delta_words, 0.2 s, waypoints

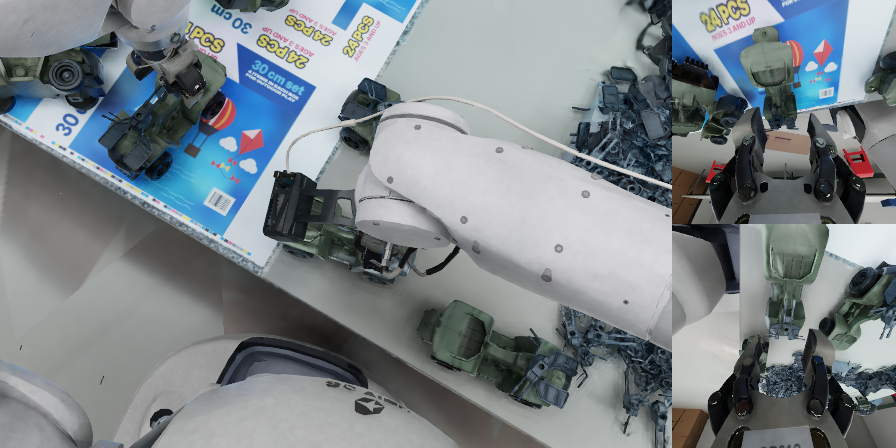R 99 716 154, -1 100 3, 21 -3 98, 57. L -137 716 332, 0 100 0, 73 0 -69, 57. Camera 857, 7 97 22, 100 -8 0

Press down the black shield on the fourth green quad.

R right 21 up 8 near 18 tipaway 1 ccw 6 tipleft 1 open 8 L right 35 up 5 away 3 cw 7 open 7
